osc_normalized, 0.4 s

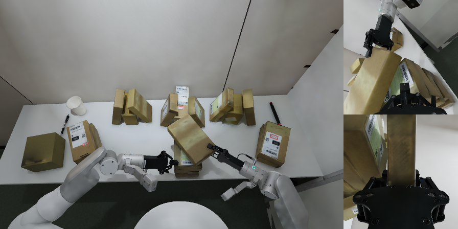R 381 -122 265, 53 85 0, 1 -1 100, 40. L 325 21 262, 11 -91 -41, -74 20 -65, 0. Camera 105 -3 1030, 50 5 -87, 2 -100 -4

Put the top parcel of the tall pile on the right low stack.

[-0.118, -0.270, 0.003, 0.198, 0.094, -0.190, 1.00, 0.000, 0.000, 0.000, 0.000, 0.000, 0.000, 1.00]
